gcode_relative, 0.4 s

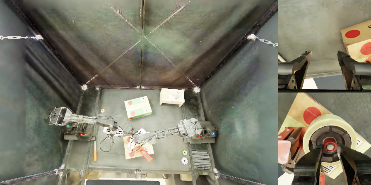R -86 24 153, 8 10 -99, 76 -65 0, 23. L -57 189 121, -25 1 -97, -15 -99 3, 52. Camera -175 8 1137, 44 0 -90, 2 -100 1

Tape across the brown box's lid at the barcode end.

T1 G91 G1 X0.4 Y0.8 Z-0.9 A0.1 B-0.1 C-0.2 S41.3
T2 G91 G1 X1.8 Y2.9 Z-0.4 A0.4 B-0.3 C-1.4 S53.8
